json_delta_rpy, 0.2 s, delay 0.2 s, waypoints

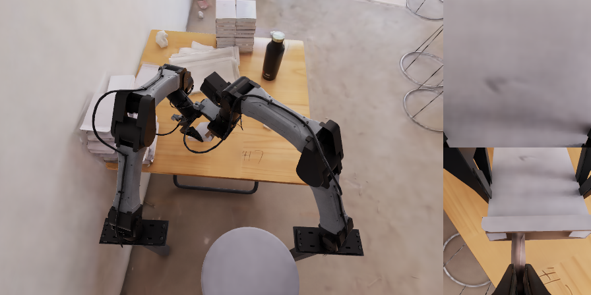R 306 51 148, 11 22 -97, 86 -51 -2, 8. L 351 98 89, -37 -62 -69, 87 -50 -2, 86. Camera -143 26 867, 48 2 -88, 4 -100 0

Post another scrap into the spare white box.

{"right": {"position": {"x": 7.4, "y": 14.3, "z": -16.0}, "rotation": {"roll": -0.4, "pitch": 0.5, "yaw": -0.2}, "grip": 0.04}, "left": {"position": {"x": 0.0, "y": -0.3, "z": 0.2}, "rotation": {"roll": 0.0, "pitch": -0.4, "yaw": -0.2}, "grip": 0.85}}
